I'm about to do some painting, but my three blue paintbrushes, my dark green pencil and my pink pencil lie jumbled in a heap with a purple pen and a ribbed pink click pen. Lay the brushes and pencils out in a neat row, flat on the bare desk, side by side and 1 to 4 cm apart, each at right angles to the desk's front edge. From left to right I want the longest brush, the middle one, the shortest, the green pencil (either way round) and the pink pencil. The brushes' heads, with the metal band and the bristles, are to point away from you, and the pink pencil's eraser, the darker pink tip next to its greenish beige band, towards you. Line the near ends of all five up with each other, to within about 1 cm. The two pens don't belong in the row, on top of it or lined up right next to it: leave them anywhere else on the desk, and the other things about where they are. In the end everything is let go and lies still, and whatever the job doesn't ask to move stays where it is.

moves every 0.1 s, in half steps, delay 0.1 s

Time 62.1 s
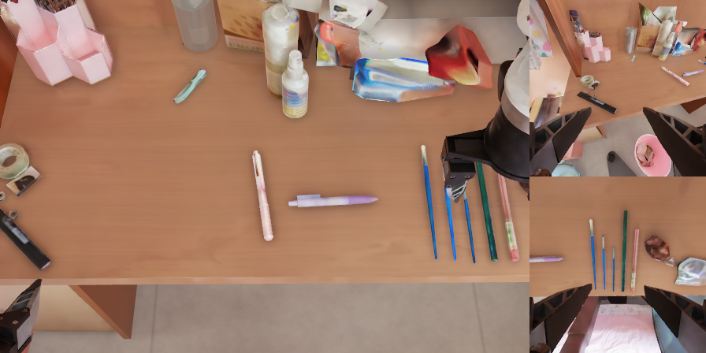C562 R557658321500600494600500498079e582551265 L423653299521559578597501474080e437642181

hold
hold
hold
hold
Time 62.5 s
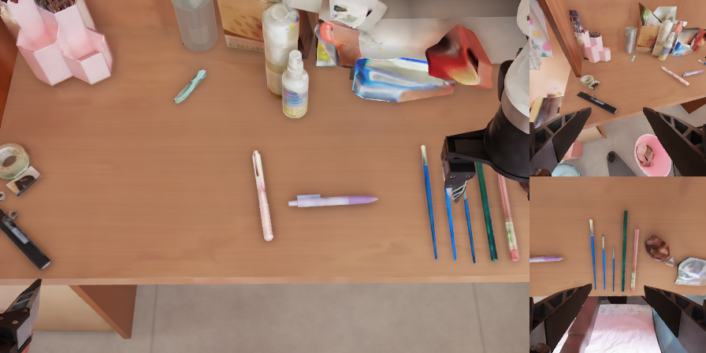C562 R557658321500600494600500498079e582551265 L423653299521559578597501474080e437642181

hold
hold
hold
hold
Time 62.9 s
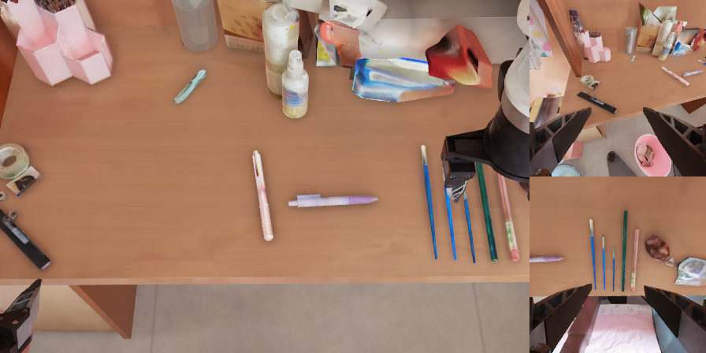C562 R557658321500600494600500498079e582551265 L423653299521559578597501474080e437642181

done
